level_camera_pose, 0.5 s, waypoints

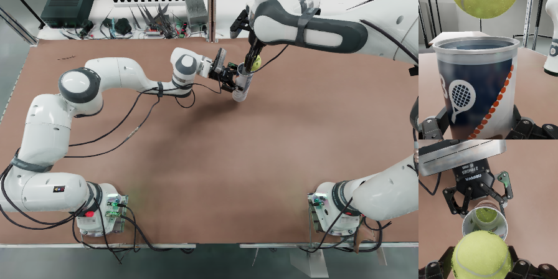R 171 623 567, 0 100 -1, 48 1 88, 68. L 159 760 576, 94 25 -24, -25 0 -97, 74. Camera 936, -1 94 35, 100 1 0
R543656392500600499548501588068 L540690394594525476475500403074

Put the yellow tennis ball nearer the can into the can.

R539663394500600500549500587028 L540690394594525476476500403034
